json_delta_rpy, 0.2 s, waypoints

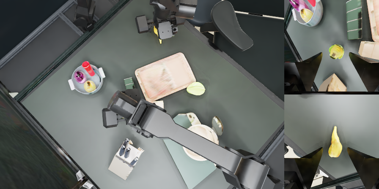R -192 -223 34, -5 -8 -100, 84 -54 0, 66. L 160 -66 68, 18 -39 -90, -75 54 -39, 74. Camera 150 24 756, -12 -13 -98, -70 72 -1

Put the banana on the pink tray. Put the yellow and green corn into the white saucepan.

{"right": {"position": {"x": -0.1, "y": 0.2, "z": -4.0}, "rotation": {"roll": -0.1, "pitch": -0.2, "yaw": 0.0}}, "left": {"position": {"x": 0.2, "y": -0.8, "z": -6.4}, "rotation": {"roll": 0.2, "pitch": 0.2, "yaw": 0.0}}}
